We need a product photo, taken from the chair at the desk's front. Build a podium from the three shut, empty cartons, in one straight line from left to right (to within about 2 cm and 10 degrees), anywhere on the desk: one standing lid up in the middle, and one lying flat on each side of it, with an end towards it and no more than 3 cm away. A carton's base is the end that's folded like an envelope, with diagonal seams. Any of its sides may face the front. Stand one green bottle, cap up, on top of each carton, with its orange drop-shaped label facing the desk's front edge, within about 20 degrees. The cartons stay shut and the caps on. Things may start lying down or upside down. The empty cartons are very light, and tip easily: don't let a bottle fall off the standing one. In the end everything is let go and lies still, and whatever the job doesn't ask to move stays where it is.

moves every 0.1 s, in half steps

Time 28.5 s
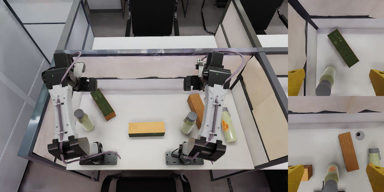C560 R563675363501589546600500498094 L426675362499589546600500502094

R512492499506504497500 L518510496496508502500
R524486500510510497500 L535518491491516507500
R530480499514512497500 L557530485485526511500
R534474495518514494500 L566532480483530514500
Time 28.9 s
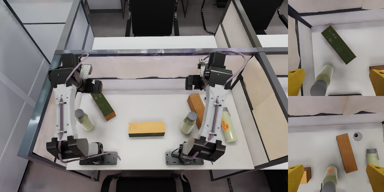C560 R566674363503587548600499495094 L434679361502591541600502491094

R521476492514510497500 L543522484489522511500
R517478492512508497500 L541522484491522513500
R518480494512508497500 L550528481487526515500
R516482497512506497500 L546524482489524513500
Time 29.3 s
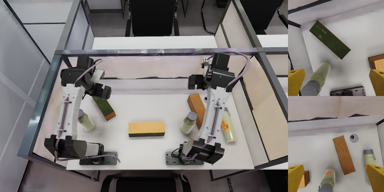C560 R568673363506585552600498491094 L443684358502594533597506475094

R509484493510504497500 L547526484489524515500
R503486494506502497500 L551532483488526517500
R503486494506502497500 L545530484487522513500
R504486496506502497500 L545532484487522513500
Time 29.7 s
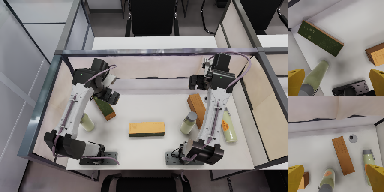C560 R569672363507585553599498490094 L452689355501596526591510460094

R502486496506502499500 L553536483487524515500
R502486496506502499500 L547532484487522513500
R502486496506502497500 L549534483487522515500
R504486496506502497500 L554534481488526517500
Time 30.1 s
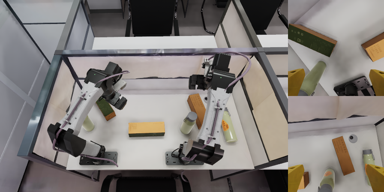C560 R569672363507585553599498490094 L461694352498598519583512445094

R504486496506502497500 L548528481489522515500
R502486496506502499500 L548532481489522515500
R502486496506502499500 L554532479489526515500
R502486496506502499500 L548528481491524513500
